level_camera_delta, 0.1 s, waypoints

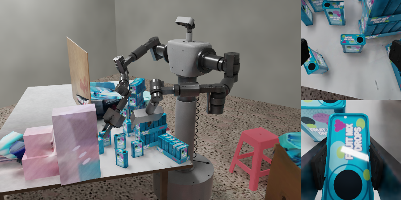R -308 835 1617, -51 77 -38, -61 -1 80, 31. L -56 681 1427, -28 76 58, 91 1 42, 94. Camera 922, 0 34 94, 100 0 0

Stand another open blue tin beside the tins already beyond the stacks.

R506503490499497500488 L499500500500500500501
